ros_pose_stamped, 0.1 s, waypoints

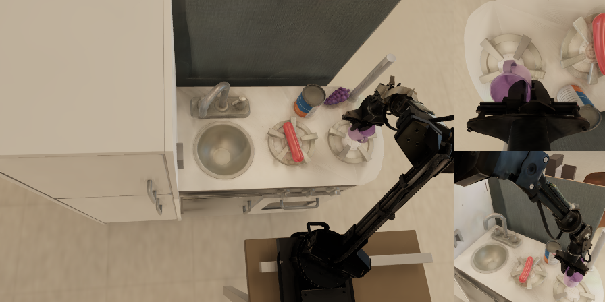R 304 -167 114, 0 0 -100, 19 98 0, 6. Camera 3 250 850, 31 -12 -94, -5 -99 11
pose: {position: {x: 0.3037, y: -0.1667, z: 0.1139}, orientation: {x: 0.096, y: 0.995, z: -0.002, w: 0.001}}
gripper: {position: 0.0059}

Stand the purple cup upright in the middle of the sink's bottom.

pose: {position: {x: 0.3022, y: -0.1353, z: 0.1136}, orientation: {x: 0.101, y: 0.995, z: 0.002, w: -0.003}}
gripper: {position: 0.0000}
